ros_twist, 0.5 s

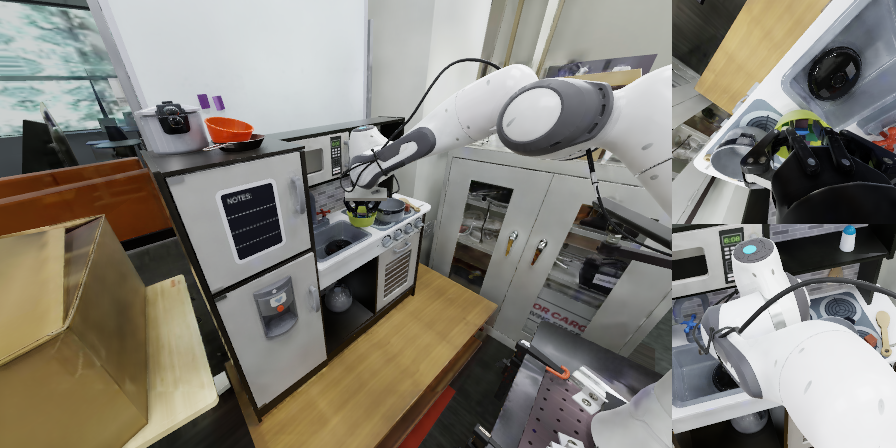R 781 -159 45, 14 -14 -98, 73 68 1, 38. Camera 204 456 479, 67 -56 -48, -66 -75 -5

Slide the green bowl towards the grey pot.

twist: {linear: {x: -0.003, y: 0.001, z: -0.022}, angular: {x: 0.00, y: 0.00, z: 0.00}}
gripper: {position: 0.038}
